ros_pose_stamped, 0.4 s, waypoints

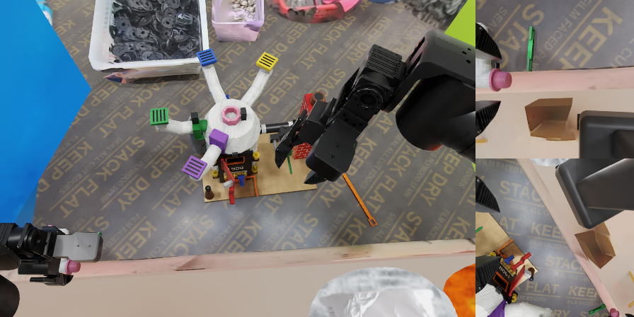R 405 -104 274, -15 31 -94, 48 85 20, 51. L 269 369 71, 0 2 -100, -100 0 0, 49. Camera 146 3 873, 42 0 -91, 0 -100 0
right_pose: {position: {x: 0.4047, y: -0.1045, z: 0.2735}, orientation: {x: -0.236, y: -0.956, z: -0.133, w: 0.111}}
right_gripper: {position: 0.0507}
left_pose: {position: {x: 0.2691, y: 0.3685, z: 0.0710}, orientation: {x: -0.706, y: 0.708, z: 0.006, w: 0.005}}
left_gripper: {position: 0.0493}

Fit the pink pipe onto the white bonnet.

right_pose: {position: {x: 0.4050, y: -0.1047, z: 0.2736}, orientation: {x: -0.236, y: -0.956, z: -0.133, w: 0.111}}
right_gripper: {position: 0.0513}
left_pose: {position: {x: 0.2684, y: 0.3696, z: 0.0270}, orientation: {x: -0.703, y: 0.712, z: 0.000, w: 0.004}}
left_gripper: {position: 0.0506}
